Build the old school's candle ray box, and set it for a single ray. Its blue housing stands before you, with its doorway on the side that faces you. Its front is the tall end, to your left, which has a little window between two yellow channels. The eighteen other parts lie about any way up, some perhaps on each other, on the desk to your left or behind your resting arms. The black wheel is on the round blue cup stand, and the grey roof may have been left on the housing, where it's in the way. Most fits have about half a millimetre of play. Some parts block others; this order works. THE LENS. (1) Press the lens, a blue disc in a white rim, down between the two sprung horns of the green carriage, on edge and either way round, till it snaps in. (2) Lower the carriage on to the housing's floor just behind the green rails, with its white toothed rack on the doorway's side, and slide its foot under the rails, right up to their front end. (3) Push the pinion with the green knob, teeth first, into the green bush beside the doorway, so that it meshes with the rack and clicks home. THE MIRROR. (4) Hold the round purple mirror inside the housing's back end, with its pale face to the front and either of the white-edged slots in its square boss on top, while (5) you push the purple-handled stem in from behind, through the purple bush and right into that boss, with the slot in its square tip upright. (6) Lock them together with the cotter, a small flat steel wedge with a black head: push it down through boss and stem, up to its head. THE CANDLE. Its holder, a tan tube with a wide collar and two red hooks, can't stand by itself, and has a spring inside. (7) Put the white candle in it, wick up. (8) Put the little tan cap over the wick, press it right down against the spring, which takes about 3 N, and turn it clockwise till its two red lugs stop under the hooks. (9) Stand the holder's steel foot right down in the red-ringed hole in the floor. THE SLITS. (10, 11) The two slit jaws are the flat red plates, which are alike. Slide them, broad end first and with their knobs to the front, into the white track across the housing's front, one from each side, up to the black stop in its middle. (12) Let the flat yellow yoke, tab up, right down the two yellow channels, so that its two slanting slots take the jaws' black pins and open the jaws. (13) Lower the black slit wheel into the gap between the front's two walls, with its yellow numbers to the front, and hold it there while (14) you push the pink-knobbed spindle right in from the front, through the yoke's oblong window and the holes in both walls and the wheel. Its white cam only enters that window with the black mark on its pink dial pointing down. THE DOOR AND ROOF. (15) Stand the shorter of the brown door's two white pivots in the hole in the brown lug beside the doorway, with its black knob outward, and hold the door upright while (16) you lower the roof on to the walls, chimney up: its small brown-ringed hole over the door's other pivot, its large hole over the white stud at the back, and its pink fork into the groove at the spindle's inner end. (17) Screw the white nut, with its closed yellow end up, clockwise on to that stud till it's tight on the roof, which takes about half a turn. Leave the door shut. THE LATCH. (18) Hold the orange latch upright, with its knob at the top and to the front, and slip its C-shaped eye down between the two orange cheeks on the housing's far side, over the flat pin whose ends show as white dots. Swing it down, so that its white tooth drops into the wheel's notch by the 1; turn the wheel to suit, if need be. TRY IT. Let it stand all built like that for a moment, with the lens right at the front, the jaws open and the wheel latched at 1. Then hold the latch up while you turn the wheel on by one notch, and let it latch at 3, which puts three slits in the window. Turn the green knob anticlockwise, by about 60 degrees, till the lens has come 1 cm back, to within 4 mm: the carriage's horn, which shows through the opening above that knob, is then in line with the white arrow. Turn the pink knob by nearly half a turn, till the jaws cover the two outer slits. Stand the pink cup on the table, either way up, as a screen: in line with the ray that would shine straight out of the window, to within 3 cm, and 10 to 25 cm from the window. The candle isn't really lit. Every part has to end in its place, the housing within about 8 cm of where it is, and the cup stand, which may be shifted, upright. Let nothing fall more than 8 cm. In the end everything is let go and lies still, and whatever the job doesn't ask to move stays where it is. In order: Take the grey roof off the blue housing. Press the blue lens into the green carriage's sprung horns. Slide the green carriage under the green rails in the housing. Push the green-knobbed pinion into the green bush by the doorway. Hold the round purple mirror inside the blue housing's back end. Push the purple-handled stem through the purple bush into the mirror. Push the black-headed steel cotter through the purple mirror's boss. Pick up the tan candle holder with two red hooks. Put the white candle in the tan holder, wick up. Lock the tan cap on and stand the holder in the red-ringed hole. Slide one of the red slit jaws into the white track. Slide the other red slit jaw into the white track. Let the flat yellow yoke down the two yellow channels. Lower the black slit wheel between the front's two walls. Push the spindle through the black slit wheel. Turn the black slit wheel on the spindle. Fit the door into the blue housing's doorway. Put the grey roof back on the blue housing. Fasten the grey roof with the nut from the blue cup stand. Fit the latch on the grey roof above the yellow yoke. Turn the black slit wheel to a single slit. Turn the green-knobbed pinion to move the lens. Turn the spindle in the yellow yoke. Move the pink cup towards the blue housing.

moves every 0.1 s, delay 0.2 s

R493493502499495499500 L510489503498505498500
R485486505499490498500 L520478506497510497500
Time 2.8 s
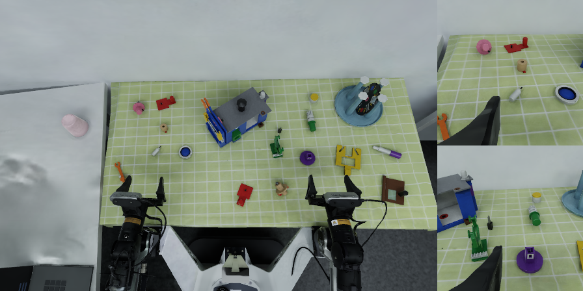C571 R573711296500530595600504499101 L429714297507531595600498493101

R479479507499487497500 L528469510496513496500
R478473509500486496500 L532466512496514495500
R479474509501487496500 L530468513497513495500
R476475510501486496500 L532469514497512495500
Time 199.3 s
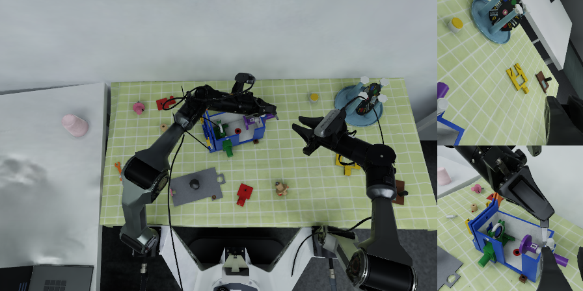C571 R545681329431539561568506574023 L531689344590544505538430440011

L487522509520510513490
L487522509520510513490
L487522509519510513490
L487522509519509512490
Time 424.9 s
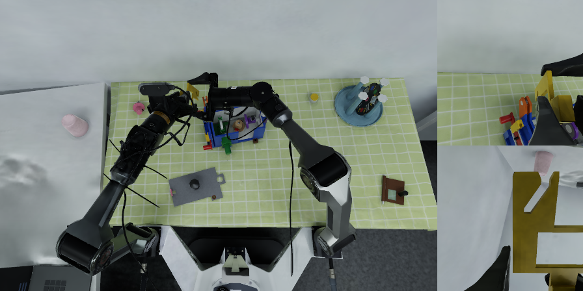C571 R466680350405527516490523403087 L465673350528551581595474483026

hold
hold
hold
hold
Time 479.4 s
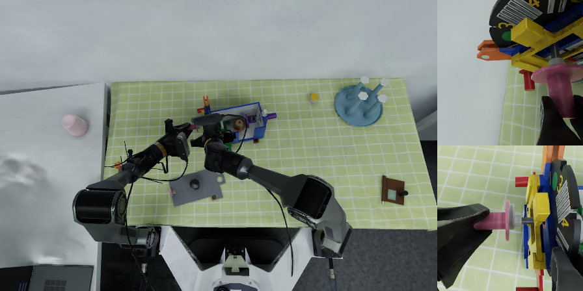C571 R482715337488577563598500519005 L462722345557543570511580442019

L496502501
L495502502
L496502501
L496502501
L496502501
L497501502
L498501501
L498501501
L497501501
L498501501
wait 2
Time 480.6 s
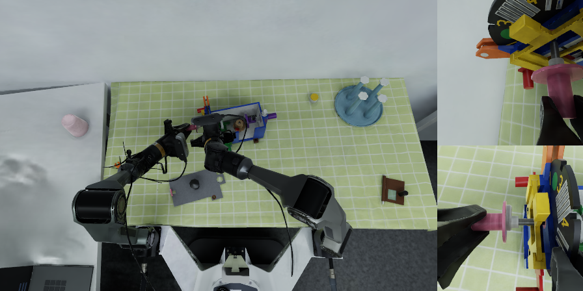C571 R482715337488577563598500519005 L461723344557544570511580441019

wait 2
L498500500
L498499499500501499490
L498499499
hold
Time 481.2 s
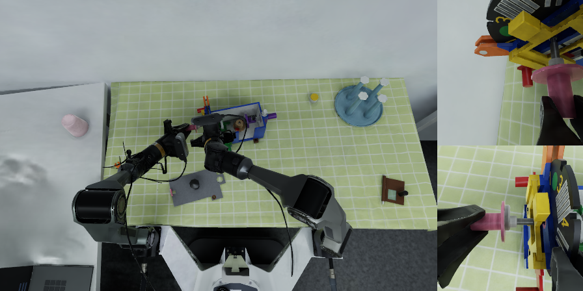C571 R482715337488577563598500519005 L460723344556545570510580441019

L502498500
L503498500
L503497500
L503497500
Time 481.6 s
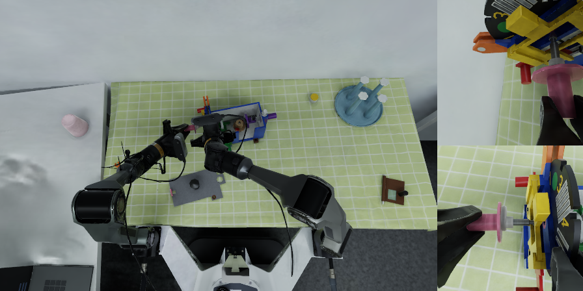C571 R482715337488577563598500519005 L460723344556545570510580440019

L502498500
hold
hold
hold
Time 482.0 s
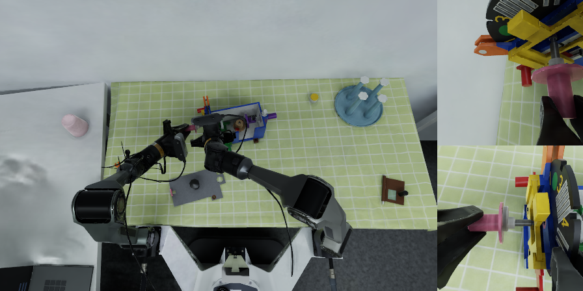C571 R482715337488577563598500519005 L460723344557544569510580441019

hold
hold
L499499501
hold
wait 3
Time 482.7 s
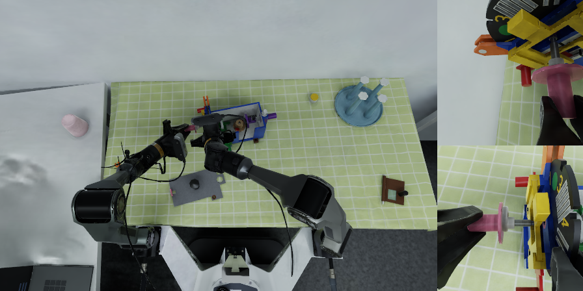C571 R482715337488577563598500519005 L460723344557544569511580440019

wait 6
L502501501
L503502502
L503501501
L504500501
L505499500501501501490
L505499500
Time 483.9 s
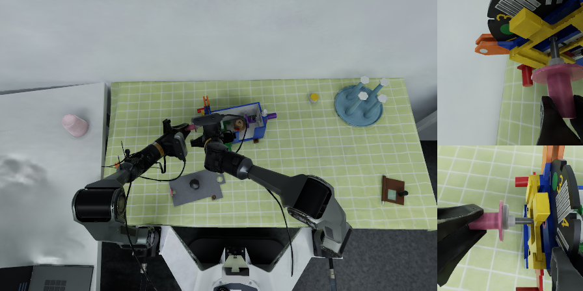C571 R482715337488577563598500519005 L460723345557544569511580440019

L505500501
L505501501
L506502501
L507502501
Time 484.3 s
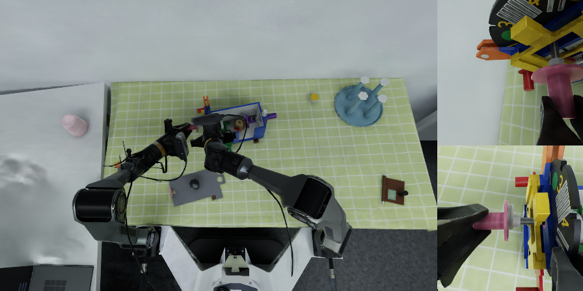C571 R482715337488577563598500519005 L462722345558543569511580441019

L508502501
L505502501
L503502500
L502503499
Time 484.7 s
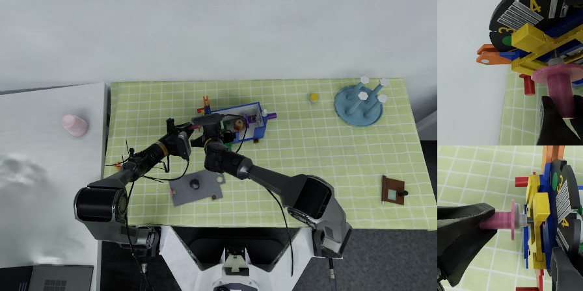C571 R482715337488577563598500519005 L463722345558543569511580441019

L501502500
L501502500
L501502499
L501502499
L500502499
L500502499
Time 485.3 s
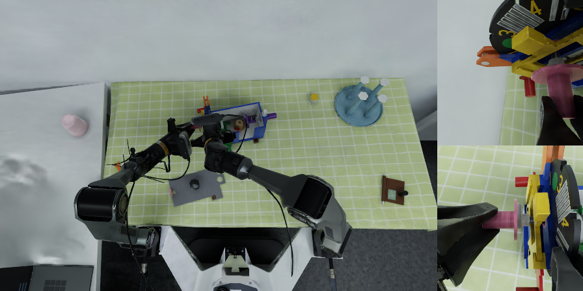C571 R482715337488577563598500519005 L464722346557543569511580441019

L500502499
L500502499
hold
hold
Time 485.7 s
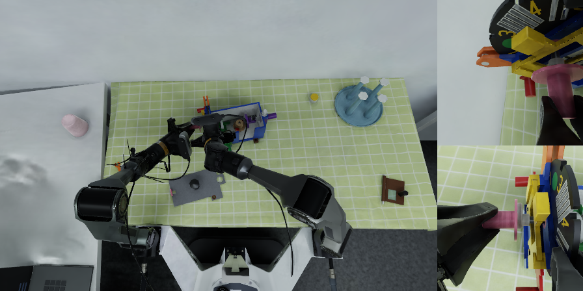C571 R482715337488577563598500519005 L464722346557543570510580441019

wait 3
L497501499
L494502499
L494502499
L493502498499499500490
L492502497
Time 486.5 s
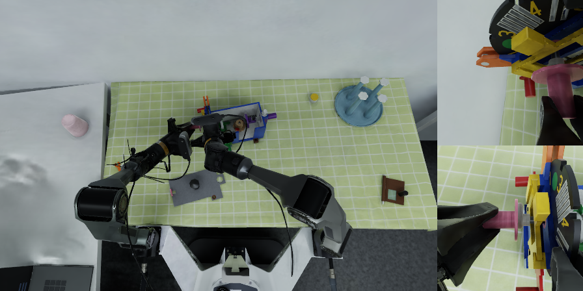C571 R482715337488577563598500519005 L464722346557543569510581442019

L490502497
L487503497
L489503497
L493503497
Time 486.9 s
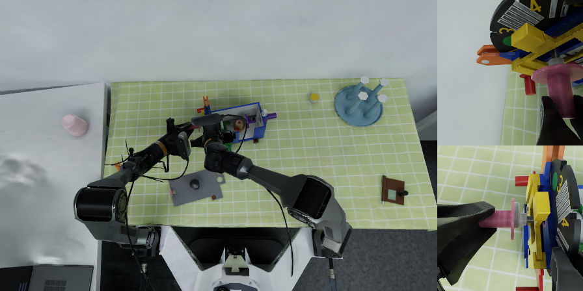C571 R482715337488577563598500519005 L463722345558543569509581442019

L495503498
L497502498
L497502498
L497502498
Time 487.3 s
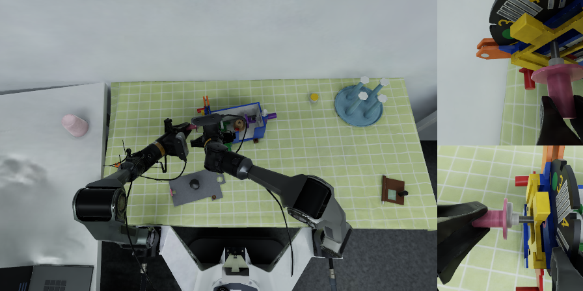C571 R482715337488577563598500519005 L461723345557544570510581442019

L498502498
hold
L500498501
L500497501
L500497501
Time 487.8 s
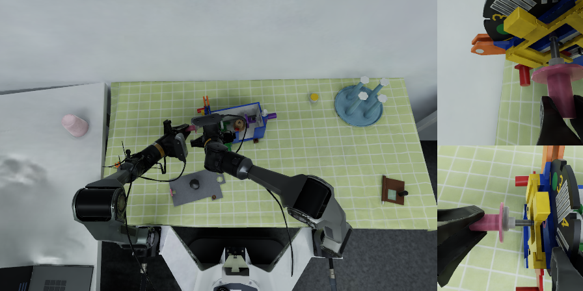C571 R482715337488577563598500519005 L460724344557545569510580440019

L501497501
L501497501
L501497501
L501497501
L501498501
L501498501
L502497501500499500490
L502497501
L501498501499498501490
hold
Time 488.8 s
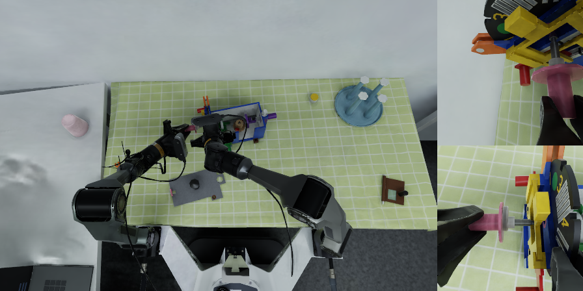C571 R482715337488577563598500519005 L460724344557545569510580440019

hold
hold
L500499502
hold
